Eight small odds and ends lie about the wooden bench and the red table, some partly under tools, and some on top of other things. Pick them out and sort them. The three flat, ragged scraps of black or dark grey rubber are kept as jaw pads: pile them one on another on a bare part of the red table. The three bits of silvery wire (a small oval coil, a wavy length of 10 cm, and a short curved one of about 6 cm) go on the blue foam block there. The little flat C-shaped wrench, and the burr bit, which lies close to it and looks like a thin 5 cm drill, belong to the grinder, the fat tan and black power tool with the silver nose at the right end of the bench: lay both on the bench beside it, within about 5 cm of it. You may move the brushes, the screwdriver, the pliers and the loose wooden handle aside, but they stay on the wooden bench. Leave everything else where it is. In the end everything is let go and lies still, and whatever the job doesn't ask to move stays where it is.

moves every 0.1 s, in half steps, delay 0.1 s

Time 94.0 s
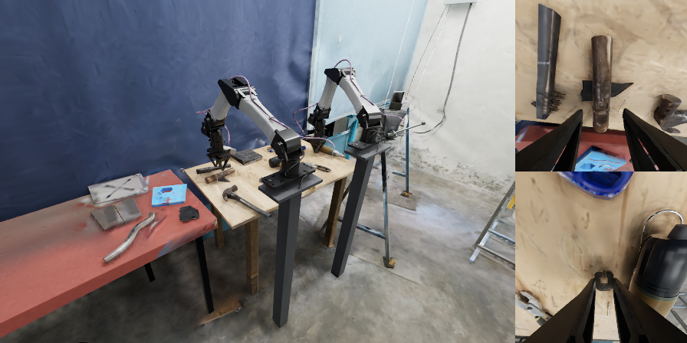C530 R590655586500600501575499566022 L451644514500600500572500431052

R508510490
R504504493
R503502495
R501502496
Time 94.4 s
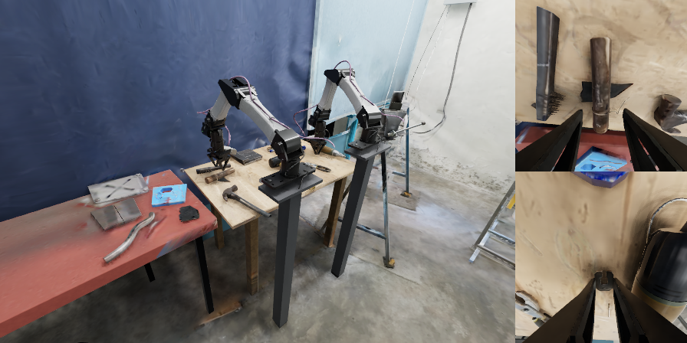C530 R591657585501600499576500565022 L451644514500600500572500430052

R501502496
R501502496
R501502496
R501502496
R501500496
R501500496
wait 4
R500500500500500500514
R500500500500500500513
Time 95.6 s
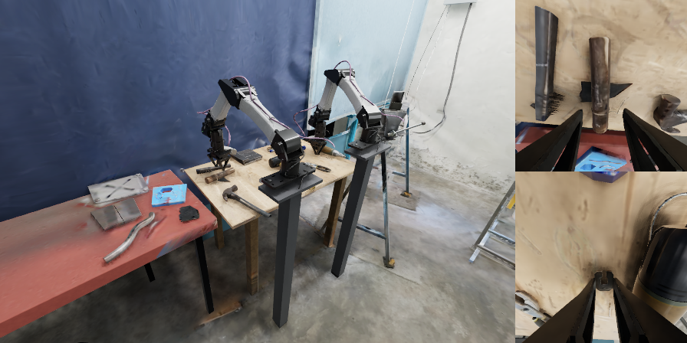C530 R591657585501600499576500565022 L452644514500600499572500430052

R500500500500500500511
hold
hold
hold
